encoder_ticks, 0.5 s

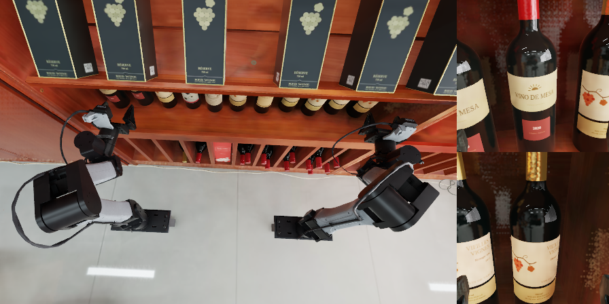R joints -47 102 36 67 -40 0, 374 -544 182, 99 -12 1, -12 -99 0, 90. L joints 26 88 19 69 31 0, 373 386 175, 100 -8 0, -8 -100 0, 90. Camera -10 -14 837, 33 0 -94, 5 -100 1
1511,3205,2461,2805,1592,2052,90,2340,3049,2263,2835,2395,2048,90

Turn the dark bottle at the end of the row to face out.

1504,3203,2454,2792,1585,2047,91,2340,3049,2263,2835,2395,2048,90
